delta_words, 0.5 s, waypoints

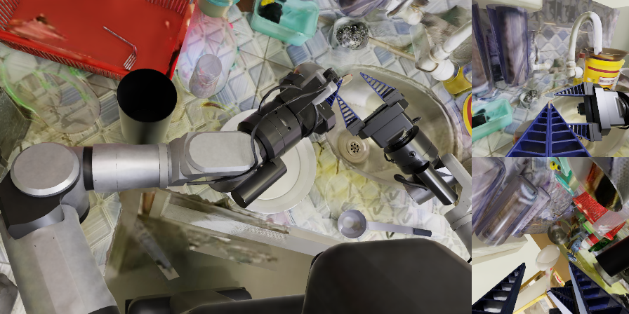R 424 643 355, -72 -7 69, -53 70 -48, 63. L 355 578 325, 77 2 64, 64 -5 -77, 2. Camera 842, 25 93 26, 97 -26 0

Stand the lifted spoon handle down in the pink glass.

R left 9 away 9 tipaway 0 close 17 L right 0 close 2
